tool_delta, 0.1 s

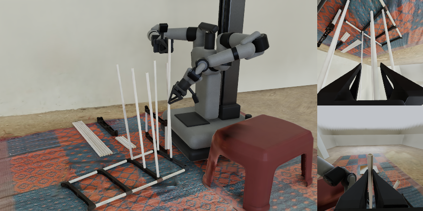R 48 289 1585, 28 0 -96, -96 0 -28, 11. L 61 551 1583, -61 79 7, -12 0 -99, 48. Camera 966, 0 34 94, 100 0 0

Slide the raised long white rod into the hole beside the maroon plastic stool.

R503502500499500499489 L495503507499501499457
